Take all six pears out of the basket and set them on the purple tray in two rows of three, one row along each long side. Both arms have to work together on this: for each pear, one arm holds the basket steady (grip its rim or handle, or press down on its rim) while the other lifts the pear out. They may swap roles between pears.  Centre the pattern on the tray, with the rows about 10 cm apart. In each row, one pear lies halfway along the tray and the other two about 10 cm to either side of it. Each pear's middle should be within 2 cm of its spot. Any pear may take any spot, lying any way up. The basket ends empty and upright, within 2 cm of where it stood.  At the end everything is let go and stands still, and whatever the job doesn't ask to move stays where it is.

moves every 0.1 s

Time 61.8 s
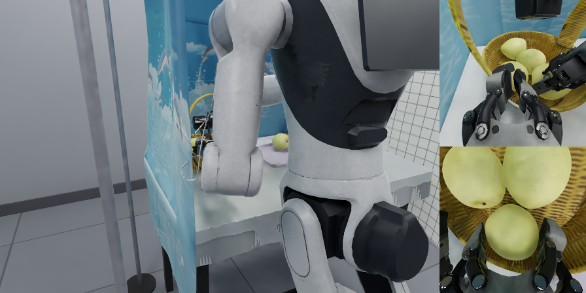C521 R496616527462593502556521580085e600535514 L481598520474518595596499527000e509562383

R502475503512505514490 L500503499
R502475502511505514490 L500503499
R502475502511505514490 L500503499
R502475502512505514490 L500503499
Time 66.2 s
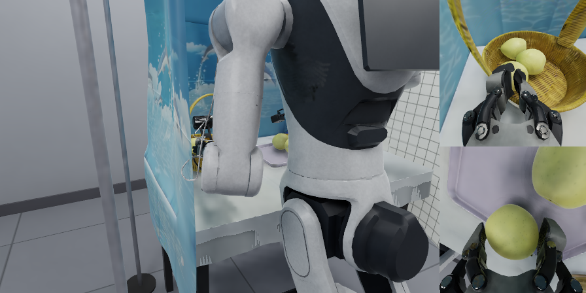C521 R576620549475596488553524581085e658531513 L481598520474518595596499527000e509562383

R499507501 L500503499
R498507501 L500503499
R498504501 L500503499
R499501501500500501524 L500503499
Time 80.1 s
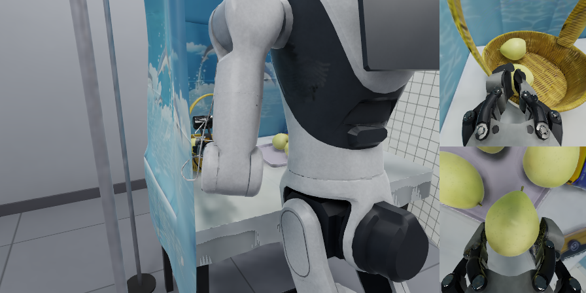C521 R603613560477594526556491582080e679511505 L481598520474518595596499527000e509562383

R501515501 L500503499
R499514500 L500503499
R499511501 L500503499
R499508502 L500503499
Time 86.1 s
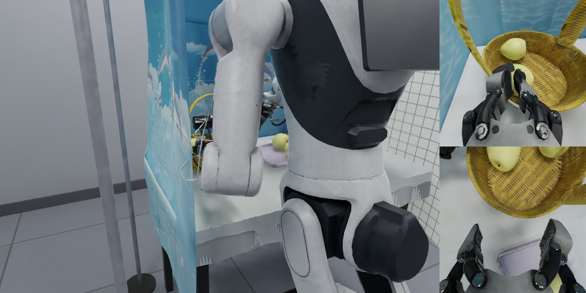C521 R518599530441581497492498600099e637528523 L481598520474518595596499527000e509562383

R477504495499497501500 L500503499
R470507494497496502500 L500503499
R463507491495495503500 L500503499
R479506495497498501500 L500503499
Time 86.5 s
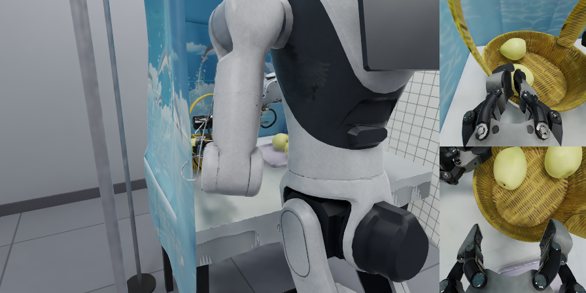C521 R507600527440579491487502599099e627530522 L481598520474518595596499527000e509562383

R481508497496499500495 L500503499
R479512497494500500495 L500503499
R477511497495500501500e475512492 L500503499
R482510498496500500500e480511492 L500503499
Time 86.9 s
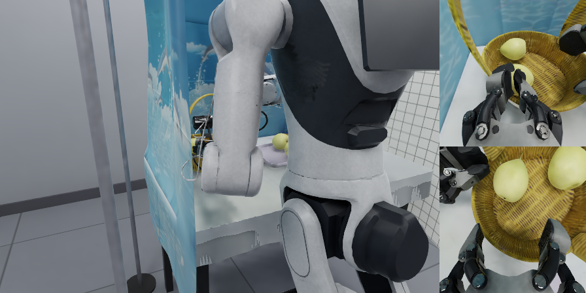C521 R499604526440578486487507599095e618533521 L481598520474518595596499527000e509562383

R486509497496500500500 L500503499
R493506498 L500503499
R494505498498500500500 L500503499
R493505498497500500500 L500503499
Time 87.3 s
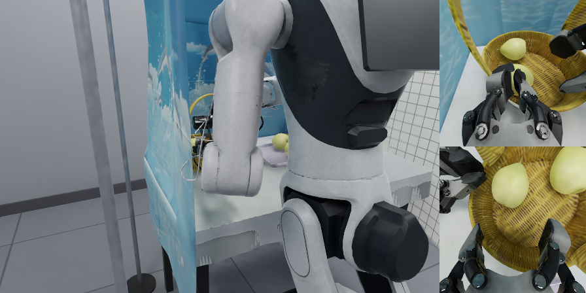C521 R496606526440578483487511599095e614534519 L481598520474518595596499527000e509562383

R492505497497500500500 L500503499
R493505499 L500503499
R493505498498500500500 L500503499
R493505498497500500500 L500503499
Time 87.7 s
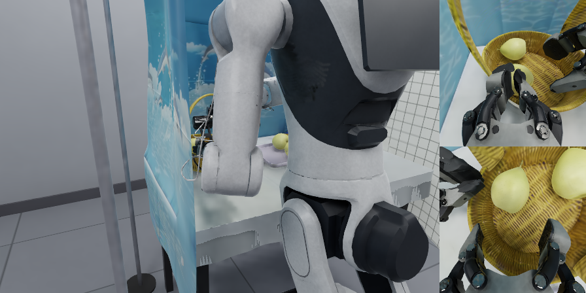C521 R493607526440578481487514598095e610535518 L481598520474518595596499527000e509562383

R495504498 L500503499
R498502499 L500503499
R499502498 L500503499
R499501498 L500503499
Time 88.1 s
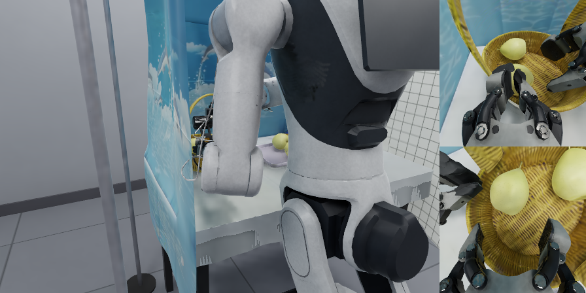C521 R492608526440578481487515598095e608535517 L481598520474518595596499527000e509562383

R499501498 L500503499
R500501498 L500503499
L500503499
L500503499
L500503499
L500503499
R491508497500498500500 L500503499
R481517495500497500500 L500503499
R479519494500497499500 L500503499
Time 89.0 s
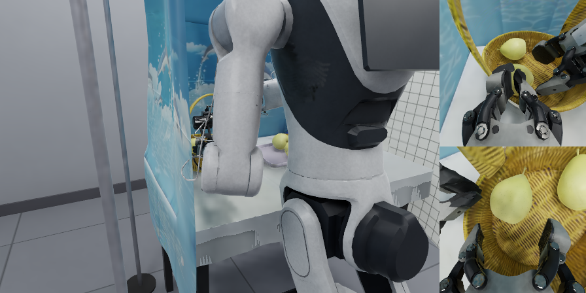C521 R487612524440577478484515597095e602536514 L481598520474518595596499527000e509562383

R482518496 L500503499
R484515498 L500503499
R487513497 L500503499
R491510500501501498500 L500503499
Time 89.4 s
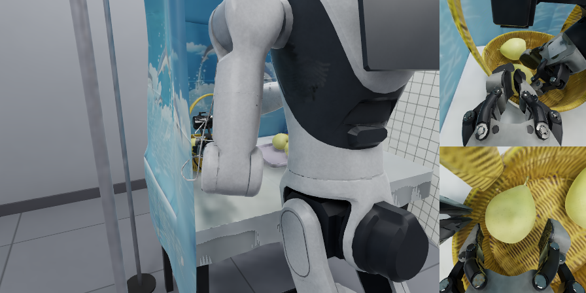C521 R481617523441578478484515597095e591536509 L481598520474518595596499527000e509562383

R494509503503502497500 L500503499
R496507507505504496500 L500503499
R498506509505506495500 L500503499
R502507512506506494500 L500503499
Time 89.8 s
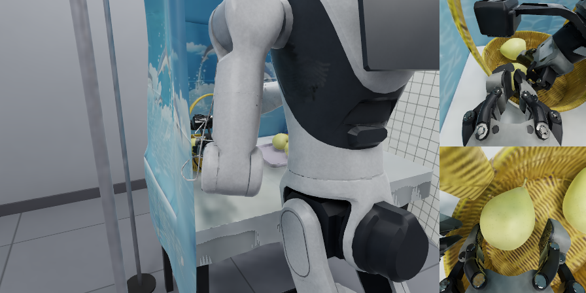C521 R479619525444581485490511599095e587535506 L481598520474518595596499527000e509562383

R503506514506505495500 L500503499
R503504511504504496500 L500503499
R502503509504504496500 L500503499
R501503510505504496500 L500503499
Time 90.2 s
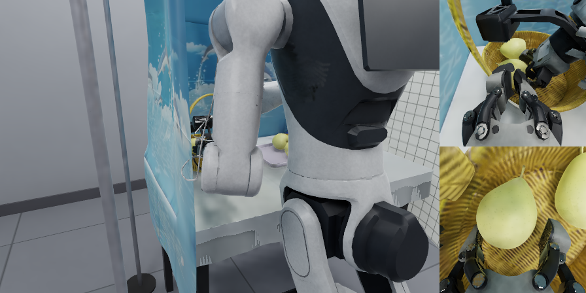C521 R479622528448585493496506600095e585535505 L481598520474518595596499527000e509562383

R501502508504503497500 L500503499
R500500503502502499460 L500503499
R501500500501501499460 L500503499
R502501501501500499460 L500503499
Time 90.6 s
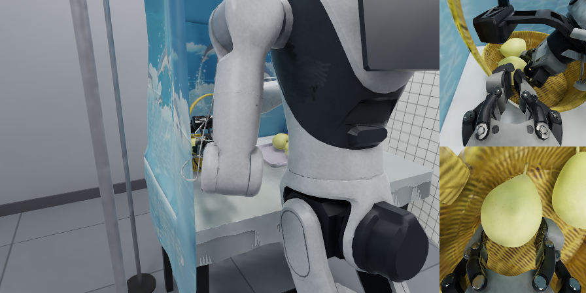C521 R479622529449586496498504600080e585535504 L481598520474518595596499527000e509562383

R502501502500500499460 L500503499
R502501502500500499460 L500503499
R502501502501500499460 L500503499
R502501502 L500503499
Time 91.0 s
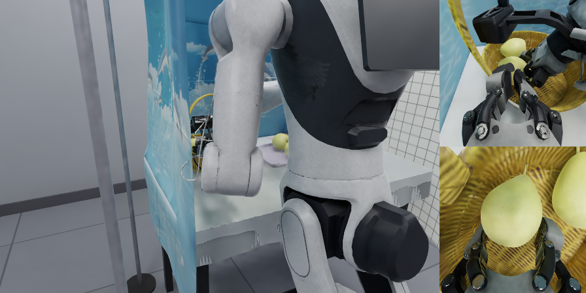C521 R479622529449586496498504600080e585535504 L481598520474518595596499527000e509562383

R502501501 L500503499
R502501501 L500503499
R502501502 L500503499
R501501501 L500503499
L500503499
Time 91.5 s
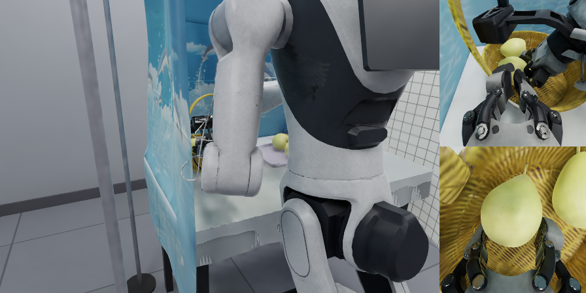C521 R479622529449586496498503600080e585535504 L481598520474518595596499527000e509562383

R501501501500500500514 L500503499
R501501501500500500510 L500503499
R501501501500500500508 L500503499
R498499498 L500503499
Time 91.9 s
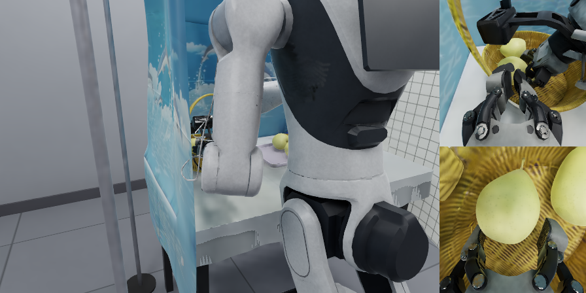C521 R480622530450586497498503600089e585535505 L481598520474518595596499527000e509562383

R498498498 L500503499
R498499498 L500503499
R498499499 L500503499
L500503499
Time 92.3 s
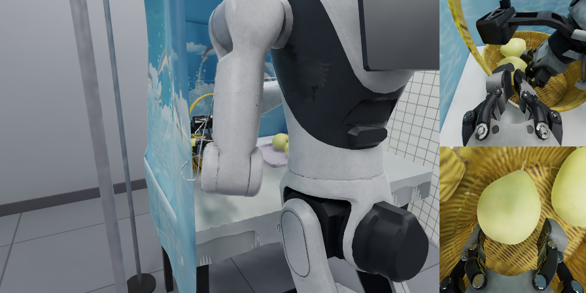C521 R480622529449586496498503600089e585535504 L481598520474518595596499527000e509562383

R496498499497503503500 L500503499
R494497499495506505500 L500503499
R494498500493509506500 L500503499
R493498500493509506500 L500503499
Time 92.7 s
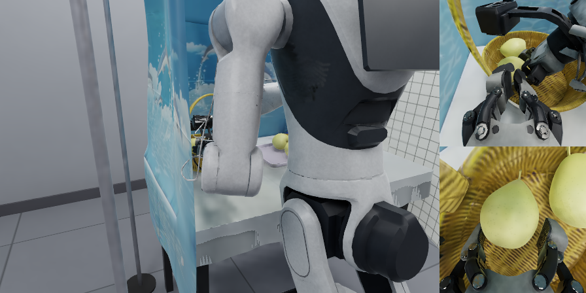C521 R477621529443582495506511599089e586536504 L481598520474518595596499527000e509562383

R495499500494506504500 L500503499
R495499501494506504500 L500503499
R494498500494507506500 L500503499
R495499499495506505500 L500503499
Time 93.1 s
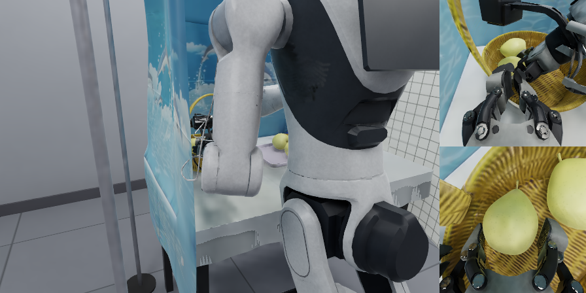C521 R474619529437577493514520597089e586538503 L481598520474518595596499527000e509562383

R497500500496505503500 L500503499
R496499501496505503500 L500503499
R498499501498503502460 L500503499
R500500500499501500460 L500503499
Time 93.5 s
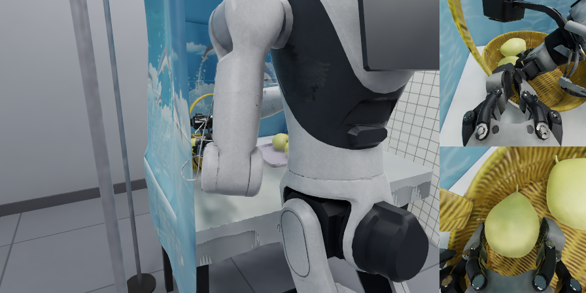C521 R473619529434575493518524595083e586539503 L481598520474518595596499527000e509562383

R501501501500500500460 L500503499
R501501501500500500460 L500503499
R501501501500500500460 L500503499
L500503499
L500503499
L500503499
L500503499
L500503499
L500503499
L500503499
L500503499
R509497503503498499490 L500503499
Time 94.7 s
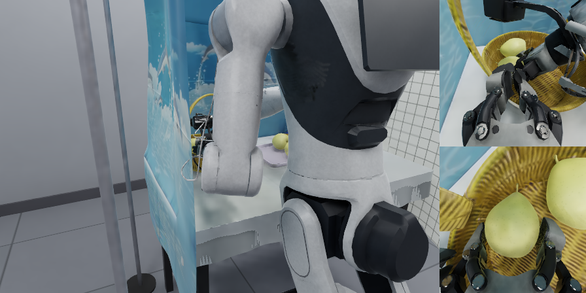C521 R473619529434575493517524596083e588539504 L481598520474518595596499527000e509562383

R518494504506496499490 L500503499
R527490505508494500490 L500503499
R530485504509493501490 L500503499
R532479504511493502490 L500503499
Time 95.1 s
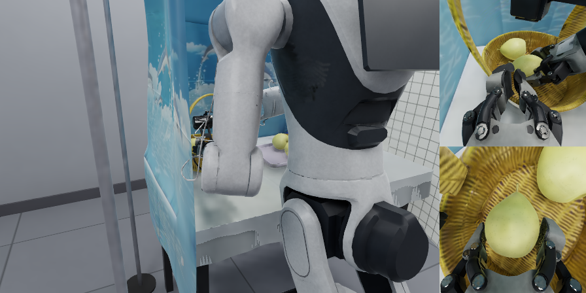C521 R485616532435576498511512599083e604540512 L481598520474518595596499527000e509562383

R532474503512493502490 L500503499
R532465500514495504490 L500503499
R531457499516498506490e553494511 L500503499
R532454498515499506490e553494506 L500503499
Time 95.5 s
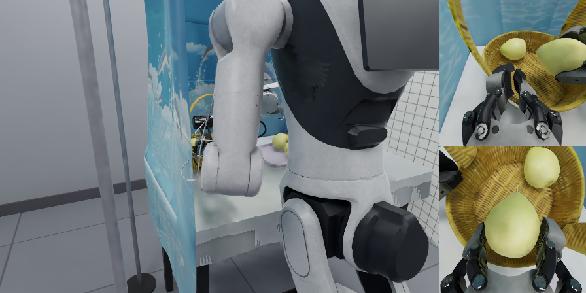C521 R500603533432572511506491599083e624537518 L481598520474518595596499527000e509562383

R533453498514499506490 L500503499
R532467505507499505490 L500503499
R530480511 L500503499
R527487515 L500503499
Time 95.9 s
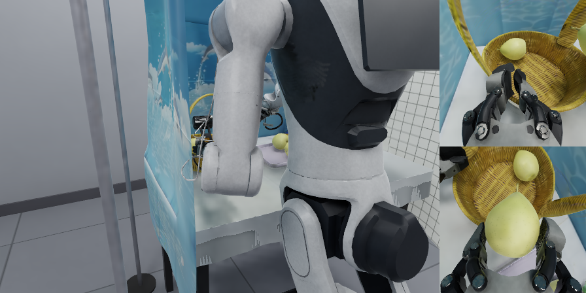C521 R513593536429568516506483598083e641534519 L481598520474518595596499527000e509562383

R523494517495499500490 L500503499
R523501519491498499490 L500503499
R525504527491500498490 L500503499
R514501519495500499490e507500498 L500503499
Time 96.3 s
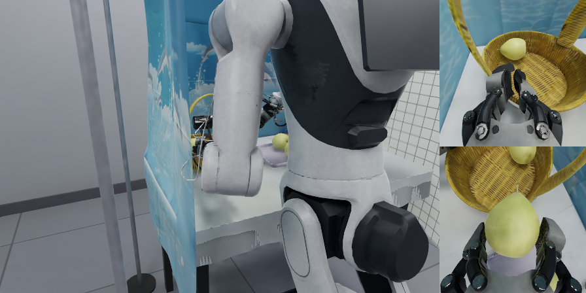C521 R523596543431572507504494600083e647531519 L481598520474518595596499527000e509562383

R513502518494500499490e504501498 L500503499
R518507517490499499490 L500503499
R525510525489499498490 L500503499
R515503519494500499490 L500503499
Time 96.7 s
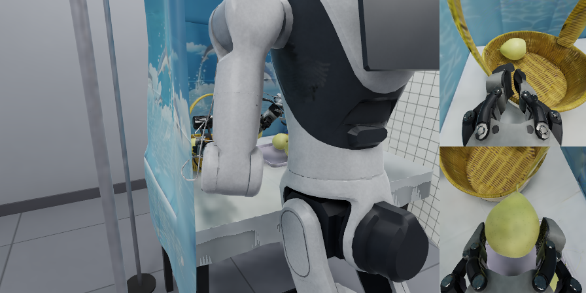C521 R531600549433574496502507600083e648531518 L481598520474518595596499527000e509562383

R513502520494501499490 L500503499
R517505518490499498490 L500503499
R521507525490499497490 L500503499
R515512521493499499490 L500503499
